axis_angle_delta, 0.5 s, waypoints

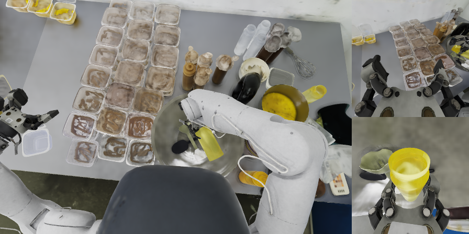R 378 -99 62, -11 -17 -98, 53 -84 9, 76. L 354 444 343, 88 -38 -30, -39 -92 1, 121. Camera 192 -2 907, 26 3 -97, 11 -99 0

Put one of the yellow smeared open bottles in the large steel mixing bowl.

right position: 0.1 0.0 0.1; gripper: 8.7
